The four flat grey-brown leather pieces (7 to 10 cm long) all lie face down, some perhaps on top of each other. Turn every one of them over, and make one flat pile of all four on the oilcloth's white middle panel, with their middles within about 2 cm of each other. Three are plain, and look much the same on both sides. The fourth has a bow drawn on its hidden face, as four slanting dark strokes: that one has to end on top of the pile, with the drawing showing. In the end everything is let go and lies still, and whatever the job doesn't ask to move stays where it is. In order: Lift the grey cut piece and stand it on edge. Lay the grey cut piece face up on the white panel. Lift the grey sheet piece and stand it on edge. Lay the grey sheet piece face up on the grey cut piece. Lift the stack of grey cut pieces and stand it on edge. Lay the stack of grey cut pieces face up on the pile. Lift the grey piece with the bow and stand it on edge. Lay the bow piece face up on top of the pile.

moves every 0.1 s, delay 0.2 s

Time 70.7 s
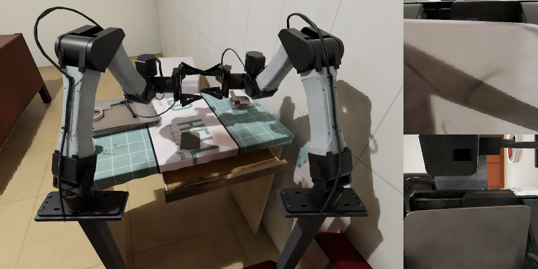C538 R497587433400500497500600499064 L498587428600500505500400501092

L500499500500500500492
L499499500500500500492
L499499500500500500492
L500499500500500500492
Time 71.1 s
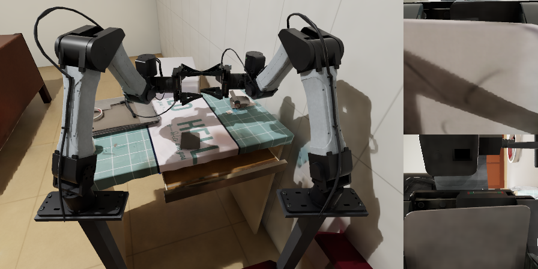C538 R497587433400500497501600499064 L498587428600500505500400501081

L500499500500500500492
L499499500500500500492
L500499500500500500492
L500500500500500500492
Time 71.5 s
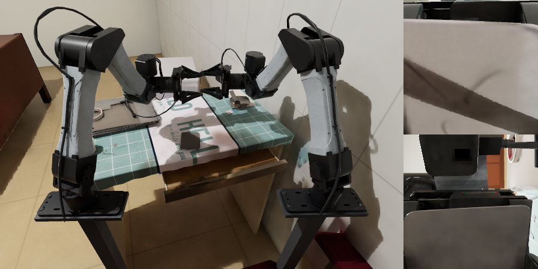C538 R497587433400501497501600499064 L498587428600500505500400501069

L499500500500500500492
L499500500500500500495
R500500500500500500522 L500500500500500500506
R500500500500500500522
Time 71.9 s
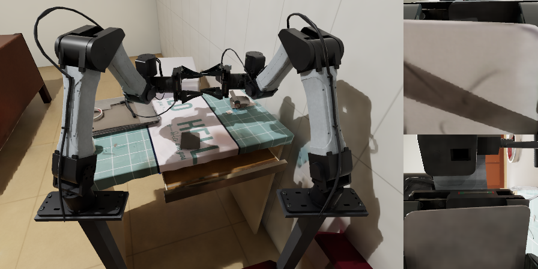C538 R497587433400501497501600499064 L498587428600500505500400501066

R500500500500500500514
hold
hold
hold
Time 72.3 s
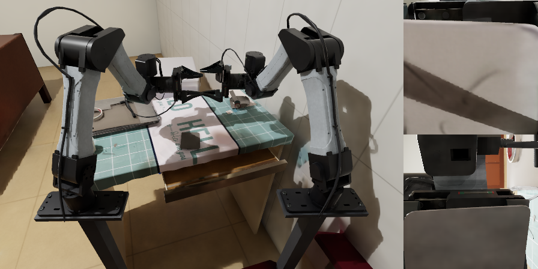C538 R497587433400501497501600499086 L498587428600500505500400501066

R510500501 L493500499
R520500501 L486501498
R532500500 L486507492499500509500
R543499500 L487513487499500517500
R533494499 L492510486500501516500
R518491496503498501500 L494513483500501519500
R505491494504497501500 L495522484499500523500
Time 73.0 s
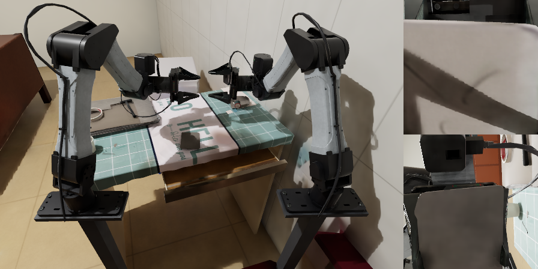C538 R506590434400501499501600495086 L495589427600507505507400502066

R499493493503497501500 L495527481498499527500
R499494494502498501500 L494526477499500529500
R500494495 L494525474499501530500
R500495495 L492526474499501531500
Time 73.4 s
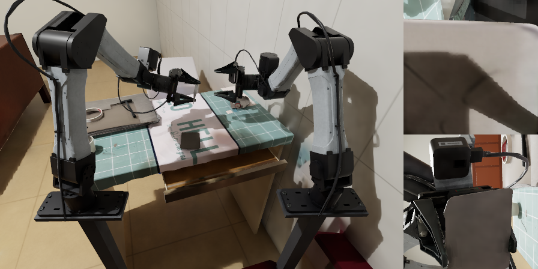C538 R510589435400501499501600497086 L493593424596527505527404502066

R499496497 L490525475499501532500
R499498499 L489523476499501532500
L489521477499500532500
L488520477499500531500
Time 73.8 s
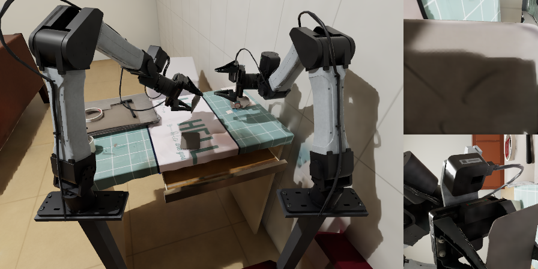C538 R510587433400500498500600499086 L493600418585553503553415503066

L486519478500500531500
L485518479500500531500
L485517480500500532500
L484517480500499532500
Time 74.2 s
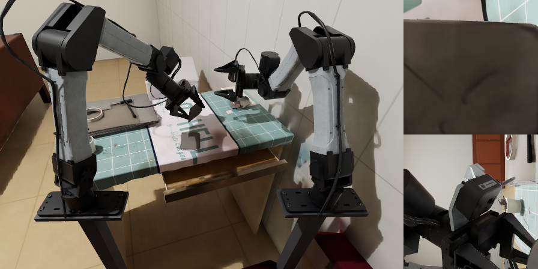C538 R510587433400500498500600498086 L493607412566575501575434504066

L483520480499499532500
L481524479498498533500
L480527479497497534500
L479528479496497534500
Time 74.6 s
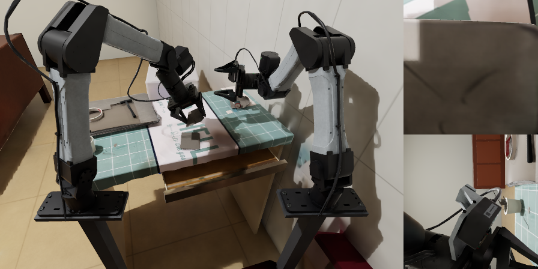C538 R510587433400500498500600498086 L492610407545589503589455500066

L478527480497496534500
L477524482497496531500
L478519485498496526500
L479516489498497519500
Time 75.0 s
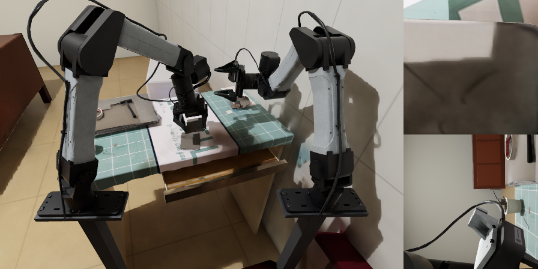C538 R510587433400500498500600498086 L492618402516599502599484500066

L481514493498497513500
L484513494498498509500
L486513494498498508500
L486515493498499507500
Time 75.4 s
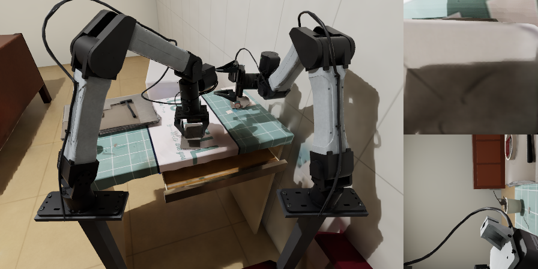C538 R510587433400500498500600498086 L490621401507600502600493502066

L486518492497499507500
L486518491497499507500
L487515492497499507500
L487512492497499507500
